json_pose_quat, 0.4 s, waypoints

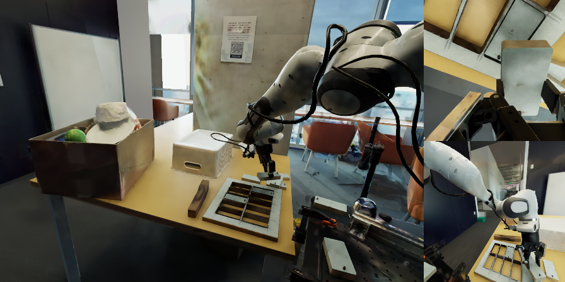R 540 -376 116, -24 -18 -95, 63 -78 -1, 48. Camera 352 525 559, 46 -83 -32, -86 -50 5
{"arm": {"position": [0.540, -0.376, 0.116], "rotation": [0.046, 0.932, 0.328, -0.145], "gripper": 0.048}}

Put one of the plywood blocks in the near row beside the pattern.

{"arm": {"position": [0.539, -0.305, 0.087], "rotation": [0.012, 0.985, 0.081, -0.150], "gripper": 0.009}}
